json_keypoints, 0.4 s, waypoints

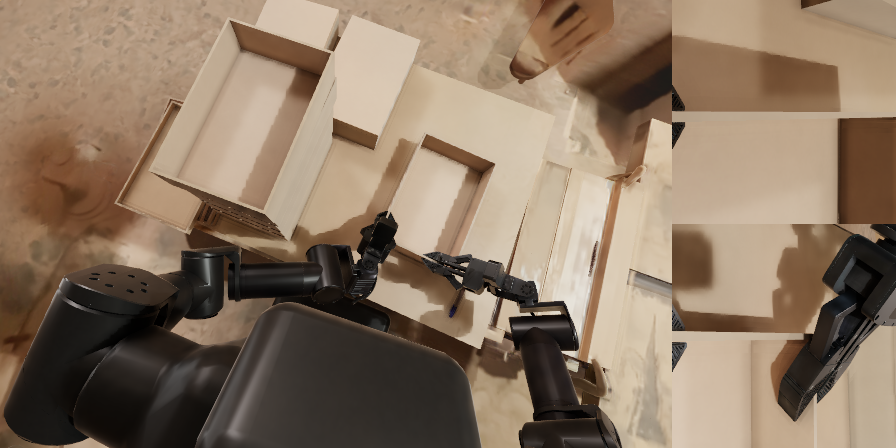R 323 -182 66, 4 86 -52, 100 -5 0, 6. L 394 -32 60, 79 -4 -62, -5 -100 0, 6. Camera 157 29 951, 18 7 -98, 39 -92 0
{"right": {"points": [318.3, -284.9, 128.2, 310.4, -181.6, 66.2, 336.1, -182.9, 66.2]}, "left": {"points": [299.9, -27.0, 134.6, 393.5, -45.1, 60.5, 394.9, -19.3, 60.5]}}

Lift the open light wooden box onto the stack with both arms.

{"right": {"points": [268.1, -259.7, 281.6, 270.0, -161.7, 211.6, 289.8, -162.4, 214.1]}, "left": {"points": [247.5, -1.9, 265.9, 349.6, -20.8, 204.9, 350.5, -0.9, 203.5]}}
